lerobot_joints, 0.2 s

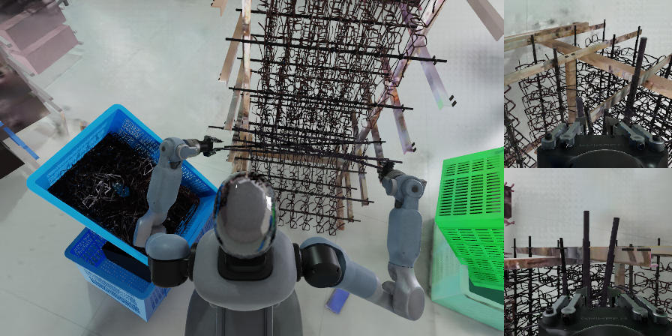R joints -79 34 80 110 152 1 70, 463 -590 740, 77 -16 -62, -62 8 -78, 28. L joints 23 -62 -20 -107 -147 -7 -82, 590 115 720, 58 -54 -61, 67 -10 73, 27. Camera -199 -2 1676, 57 -2 -82, 0 -100 2
{"right_j1.pos": -78.6, "right_j2.pos": 34.1, "right_j3.pos": 79.5, "right_j4.pos": 109.8, "right_j5.pos": 151.7, "right_j6.pos": 0.6, "right_j7.pos": 70.0, "right_grip.pos": 27, "left_j1.pos": 23.4, "left_j2.pos": -62.5, "left_j3.pos": -20.5, "left_j4.pos": -106.6, "left_j5.pos": -147.2, "left_j6.pos": -7.2, "left_j7.pos": -81.7, "left_grip.pos": 26}

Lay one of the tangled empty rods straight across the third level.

{"right_j1.pos": -74.5, "right_j2.pos": 25.4, "right_j3.pos": 72.8, "right_j4.pos": 102.9, "right_j5.pos": 154.1, "right_j6.pos": 4.0, "right_j7.pos": 70.2, "right_grip.pos": 26, "left_j1.pos": 15.1, "left_j2.pos": -62.3, "left_j3.pos": -15.7, "left_j4.pos": -94.4, "left_j5.pos": -152.0, "left_j6.pos": -4.7, "left_j7.pos": -81.3, "left_grip.pos": 26}
